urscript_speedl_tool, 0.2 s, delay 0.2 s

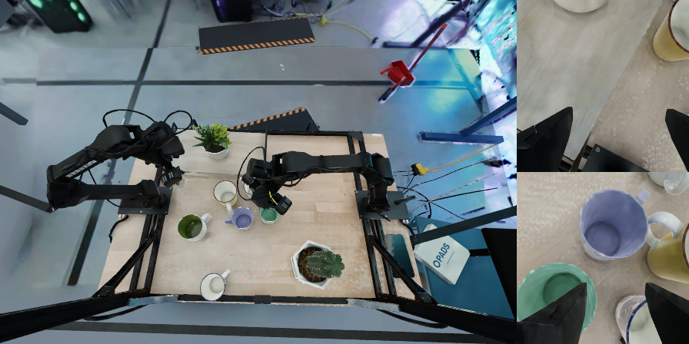R 5 755 223, -39 90 -23, -75 -16 64, 40. L -285 697 340, 31 94 17, 42 3 -91, 66. Camera 932, 0 91 41, 100 0 0

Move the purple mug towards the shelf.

speedl(in_tool([0.032, -0.036, 0.050, 0.07, 0.00, 0.20]), a=5) # right
rq_move(126) # right
speedl(in_tool([0.000, 0.000, 0.000, 0.00, 0.00, 0.00]), a=5) # left
rq_move(44) # left
